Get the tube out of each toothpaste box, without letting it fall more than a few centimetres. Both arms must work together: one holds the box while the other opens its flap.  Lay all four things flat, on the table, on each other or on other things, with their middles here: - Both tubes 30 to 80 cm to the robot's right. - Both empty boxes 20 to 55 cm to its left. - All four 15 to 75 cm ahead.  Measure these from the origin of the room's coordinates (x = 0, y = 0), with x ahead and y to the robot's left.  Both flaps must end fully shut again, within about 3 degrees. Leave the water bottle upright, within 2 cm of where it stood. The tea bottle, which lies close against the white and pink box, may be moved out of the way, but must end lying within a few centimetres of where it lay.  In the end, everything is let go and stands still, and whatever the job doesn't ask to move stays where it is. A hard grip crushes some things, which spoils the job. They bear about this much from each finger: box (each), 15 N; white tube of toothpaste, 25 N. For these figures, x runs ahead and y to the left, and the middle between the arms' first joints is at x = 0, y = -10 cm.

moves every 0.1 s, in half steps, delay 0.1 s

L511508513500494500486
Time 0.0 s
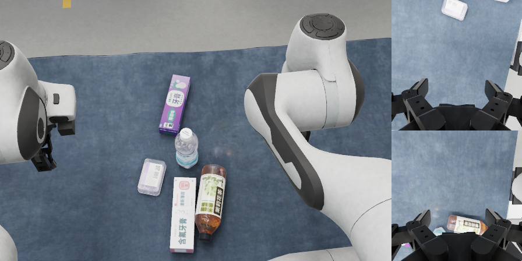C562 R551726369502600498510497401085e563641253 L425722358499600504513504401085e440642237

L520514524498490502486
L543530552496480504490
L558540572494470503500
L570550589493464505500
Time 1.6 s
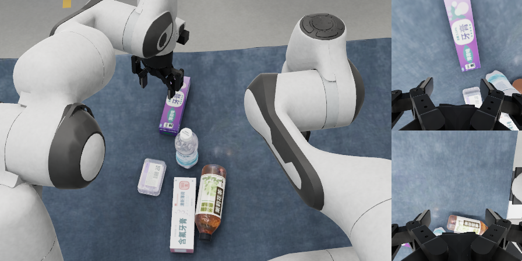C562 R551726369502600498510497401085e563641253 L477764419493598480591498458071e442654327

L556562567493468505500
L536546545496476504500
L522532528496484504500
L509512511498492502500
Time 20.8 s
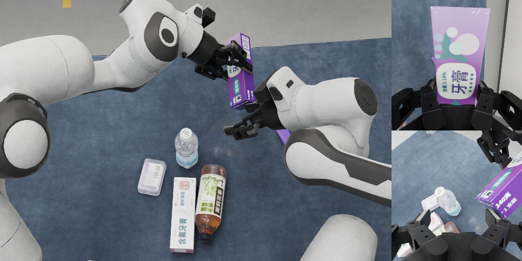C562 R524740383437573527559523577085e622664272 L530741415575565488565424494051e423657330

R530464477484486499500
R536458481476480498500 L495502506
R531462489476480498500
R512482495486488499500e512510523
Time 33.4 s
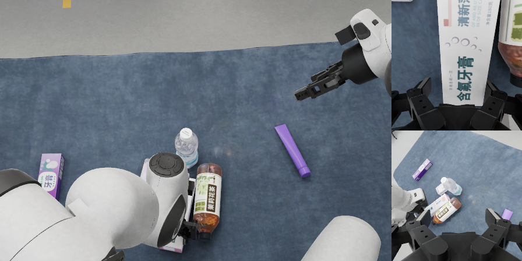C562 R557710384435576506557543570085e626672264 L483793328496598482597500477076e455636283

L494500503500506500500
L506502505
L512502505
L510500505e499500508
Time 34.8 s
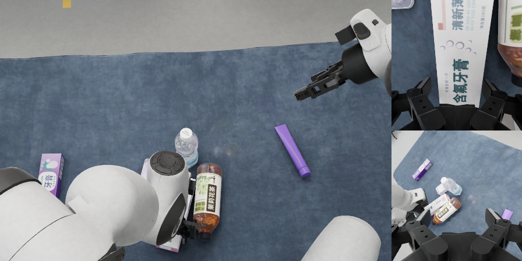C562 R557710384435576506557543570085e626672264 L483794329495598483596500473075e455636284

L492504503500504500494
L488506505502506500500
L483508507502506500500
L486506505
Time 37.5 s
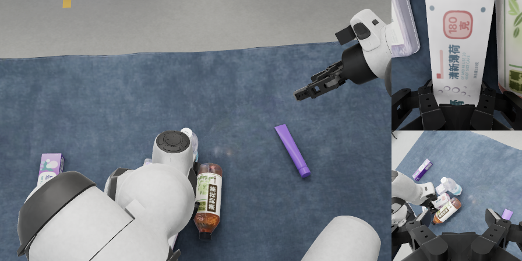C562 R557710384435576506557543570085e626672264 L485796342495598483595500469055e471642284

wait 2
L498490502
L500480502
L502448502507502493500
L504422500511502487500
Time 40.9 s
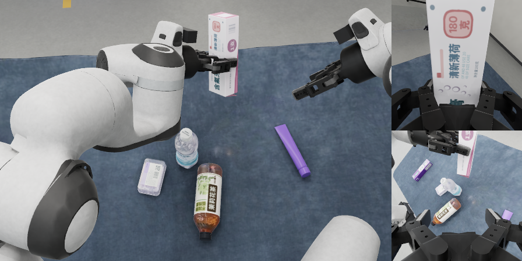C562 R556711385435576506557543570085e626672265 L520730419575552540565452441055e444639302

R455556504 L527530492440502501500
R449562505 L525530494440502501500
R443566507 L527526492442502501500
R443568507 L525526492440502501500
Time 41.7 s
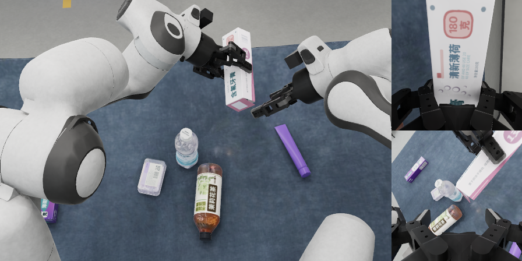C562 R537733387435576506557543570085e626668275 L529741416576564492564423491055e443648320

R494510501 L502504498492500501500
R498504500
hold
hold
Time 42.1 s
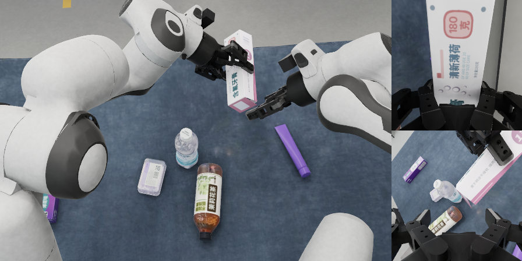C562 R536736387435576506557543570085e626668277 L530741415576564489564423495055e443650322

hold
R490508499
R482518498500500498500
R472526497
R470528499502498496500
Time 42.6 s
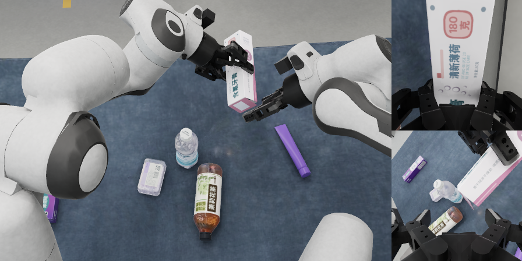C562 R533738387436576506557543570085e626667279 L530741415576564489564423495055e443650322

R476514494
R485502491
R491492487
R489488483
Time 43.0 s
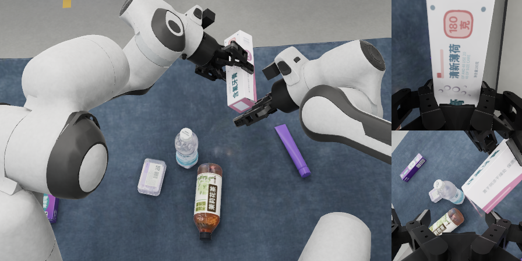C562 R529740386437577506557541571085e625665281 L530741415576564489564423495055e443650322

R486488477502498502500
R486490473502496502500
R489492467506492501500
R489490463508490499500
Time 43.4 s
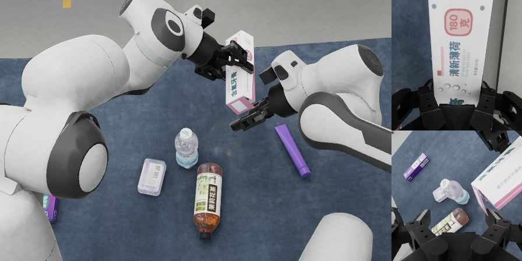C562 R526739382436577506555540573085e625666278 L530741415576564489564423495055e443650322

R481484466508490499500
R478480472508492499500
R473476490506492499500
R470474499506494501500e508506519
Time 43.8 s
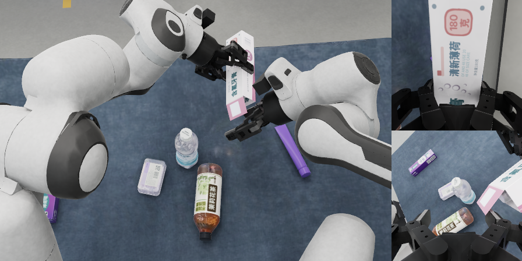C562 R522735376437577506551535579085e626669274 L530741415576564489564423495055e443650322

R475476512e507504531
R482478516
R511482507
R532484497
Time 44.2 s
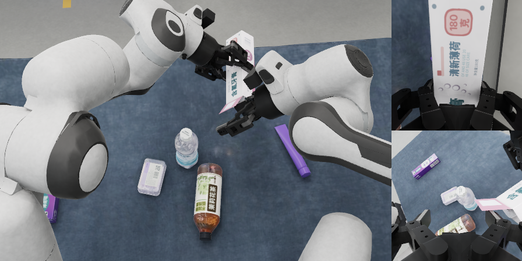C562 R518731378436577507549533581085e627669277 L530741415576564489564423495055e443650322

R539478488
R535472487
R515482491
R504492496
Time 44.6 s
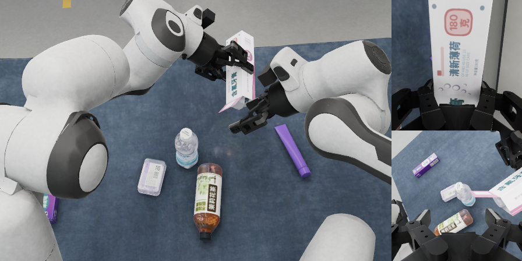C562 R525727377436577507549533581085e628673271 L530741415576564489564423495055e443650322

hold
hold
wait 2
R514482499
R530464497
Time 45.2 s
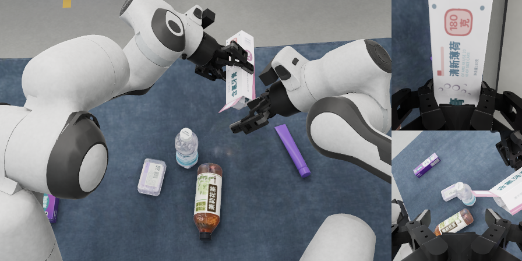C562 R525726376436577507549534581085e628673270 L530741415576564489564423495055e443649322

R567438496 L507508493503496508500
R593428496 L515516485504490518500
R616440505 L531534465507480537500
R622456511 L542544454508472547500
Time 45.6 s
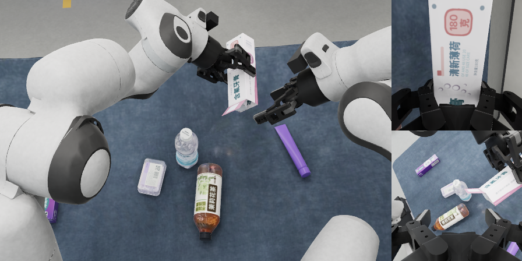C562 R540714376436577507549533580085e629678263 L532744413571571494571429497055e446648319

R625468515 L541556451511468551500
R627466518 L536556459512470549500
R577480509 L514536481507482533500
R568484508 L511532487505484531500
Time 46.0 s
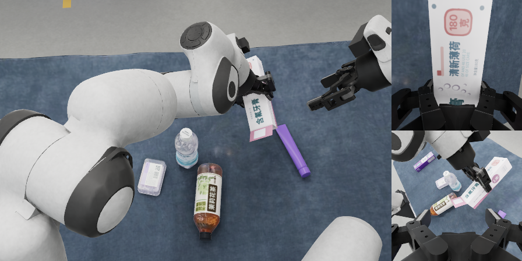C562 R565707379436576507549534580085e629680259 L541754403544589510589455509055e455646312

R530496505 L503524494504486522500
R571484510 L522540480507482533500
R544490506 L522526484506486523500
R534492505 L513544489511480535500
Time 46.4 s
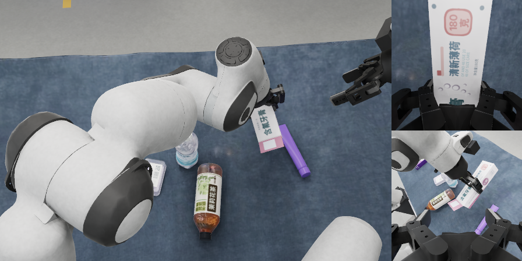C562 R575704381436576507549534581085e629681260 L544760400526595516594472518055e463647310

R516498503 L513558487510474543500
R514500503 L518578478520474548500
R512500501 L531578473525480538500
L508558479534488525500
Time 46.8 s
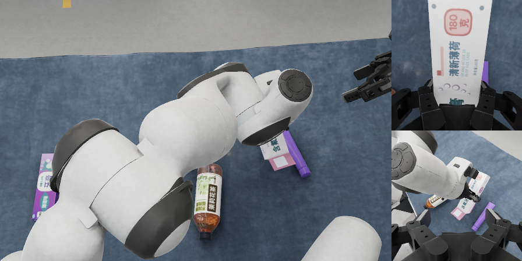C562 R579703381436576507549534581085e629681260 L547774394495596527595496532055e476653308

L500538482539496518500
L508504483543500514500
L505490484543500516500
L502482496535500513500
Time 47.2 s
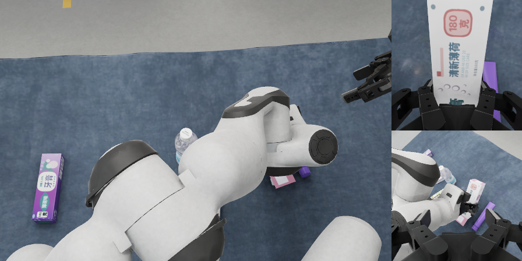C562 R579704381436577507549534581085e629681261 L549780390481585550594500535055e487658300

L500488498527500509500e535514445
L493490509514500503500e524510460
L495486516506500501500
L489476531
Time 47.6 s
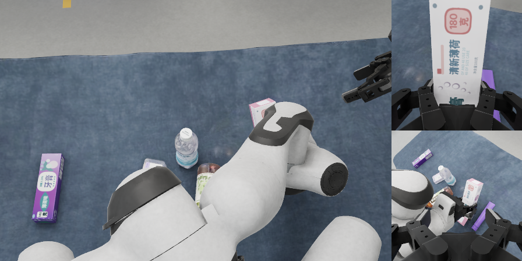C562 R579704381436577507549534581085e629681261 L549778389477575562594500535055e493659291

L484462547
L486456549e494494497
L486458543e499496492
L486472545
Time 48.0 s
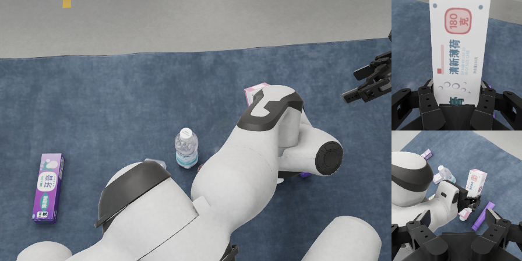C562 R579704381436577507549534581085e629681261 L546771398477575562594499535055e491658293

L483482551
L480502560
L480516560
L485532555
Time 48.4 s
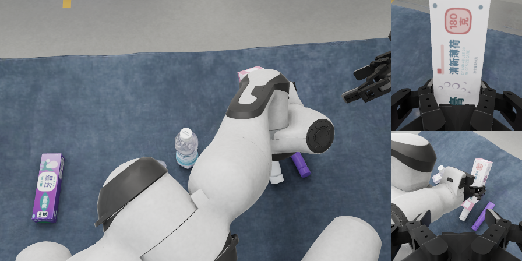C562 R579704381436577507549534581085e629681261 L541768409477575562593500536055e491659296

L488538549
L490534547e524538522
L488532549e520538524
L487518551500504498500
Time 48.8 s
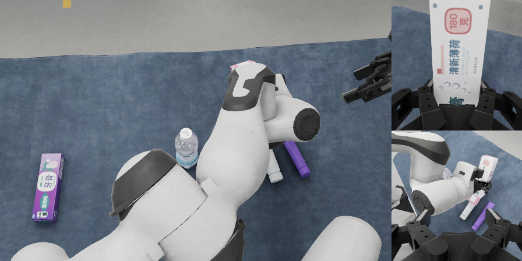C562 R579704381436577507549534581085e629681261 L538776419477575562593500536055e494665302

L485508551498506496500
L489480535489514483500
L496462518482522472500
R494500501 L496440498475530462500
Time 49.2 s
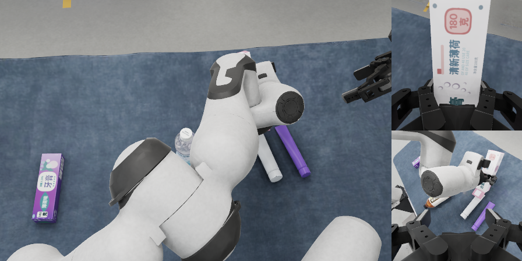C562 R579704381436577507549534581085e629681261 L536776427487579560595494529055e490666309

R488500501 L491440489474532459500
R488500501 L497466490482522472500
R452506502504502500500 L499480488484518478500
R458504500 L513486485489516483500
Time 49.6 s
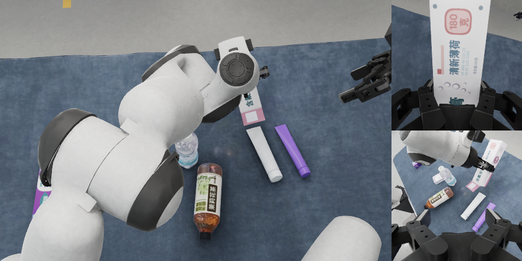C562 R577704382436577507549533581085e629681261 L533765427516586548595474515055e469654317

R430510500506506501500 L503468486486520477500
R466504501 L487468493490516481500
R426512499506506501500 L495470484484520474500
R448510499 L501472484486518479500
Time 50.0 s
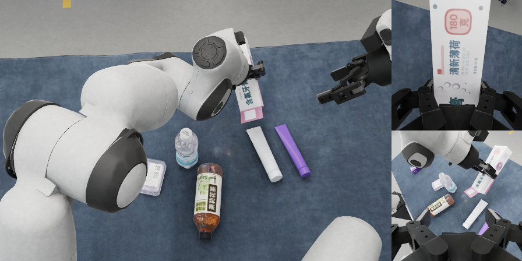C562 R566705382436576511551531580085e629681259 L534759425533587538592462507055e455652322

R409514502508506501500 L496464482482522472500
R449506503506504501500 L495470488488516479500
R415512502508506501500 L494460481483524468500
R395516503508510501500 L493454471477530462500
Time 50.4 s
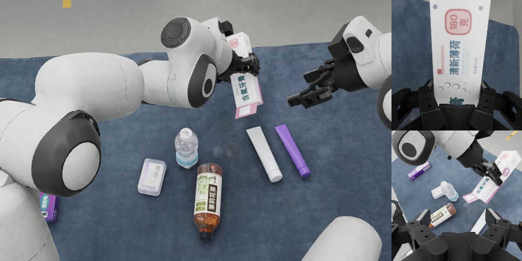C562 R552708382436575517553528580085e628680260 L533752422551583523585447501055e439652325

R365526506510510501500 L489440469474534455500
R365534506510510499500 L476448476478530460500e410530516
R402544519506508501500 L498474476486520475500e457520510
R419556525 L507486487493510487500
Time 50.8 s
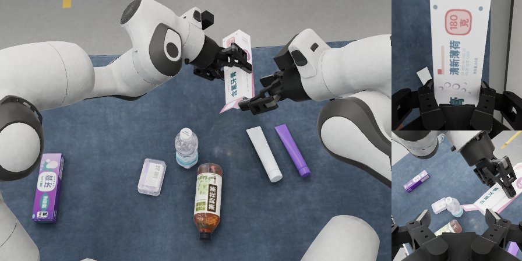C562 R527713383437573525558523578085e627673265 L529742417574567498567426495055e421656329

R448554523e490460565 L505496494
R462538521
R487516509 L498504500
R500508504 L500504498
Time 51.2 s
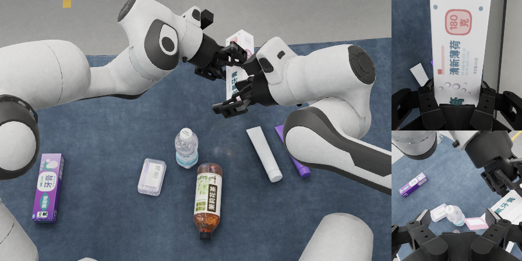C562 R516722387437573526559523578085e624666276 L530741416576564495564424495055e419657329

L500504498
hold
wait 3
R490512501
R476522504498504500500
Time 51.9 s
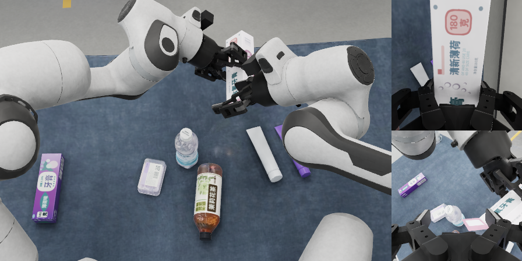C562 R516722387437573526559523577085e624665277 L530741415576565494564424495055e419657329

R466530497496504502500
R467530487496504502500
R489522467
R508518453
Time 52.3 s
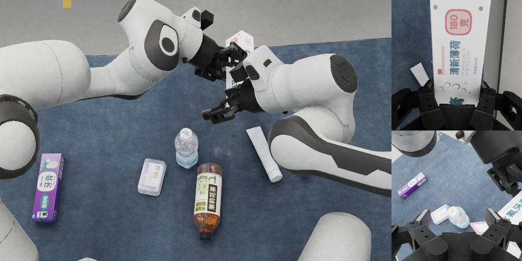C562 R511728385437574526561525576085e621662280 L530741415576565494564424495055e419657329

R526520454
R534526461
R538534483
R538534499
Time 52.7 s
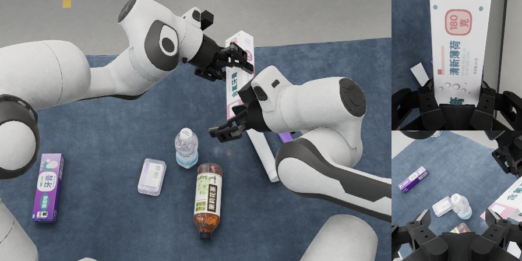C562 R516733377438574526561525575085e623666270 L530741415576565494564424495055e419657329

R537530517e514518503
R532524527e514514517
R520516528
R512508527
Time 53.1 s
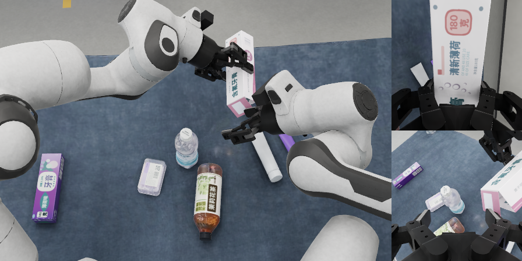C562 R523738380437573527561525575085e625668269 L530741415576565495564424495055e419657329

R506506523
R502502520
R499502512
R499500508
